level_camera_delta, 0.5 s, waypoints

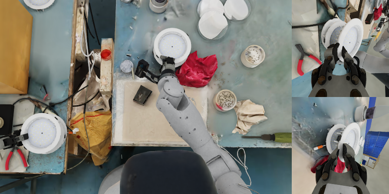R 83 1135 374, -1 62 78, 26 -75 60, 8. L -466 1107 51, 63 71 32, 72 -69 11, 6. Camera 1219, 0 98 18, 100 0 0

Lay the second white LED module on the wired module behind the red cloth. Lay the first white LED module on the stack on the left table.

R499527500499500499492 L502526498500500500494
